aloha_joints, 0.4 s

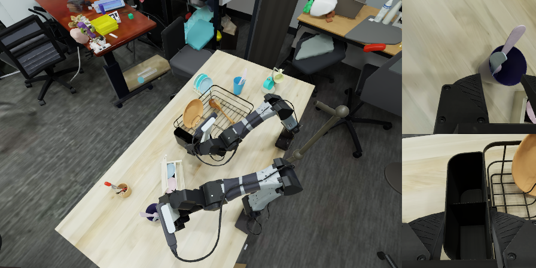R joints 58 125 94 -17 53 43, 411 127 128, 89 -8 -45, -10 -99 -3, 54. L joints 43 73 56 -26 2 -18, 293 502 185, 57 47 -68, 77 -59 24, 51. Camera 63 583 1060, 29 -46 -84, -85 -53 0
[0.742, 1.268, 0.984, -0.456, 0.041, -0.307, 0.54, 1.021, 2.181, 1.633, -0.298, 0.927, 0.751, 0.58]

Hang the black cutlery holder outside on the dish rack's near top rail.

[0.742, 1.268, 0.984, -0.456, 0.041, -0.307, 0.54, 1.019, 2.143, 1.637, -0.314, 0.919, 0.770, 0.38]
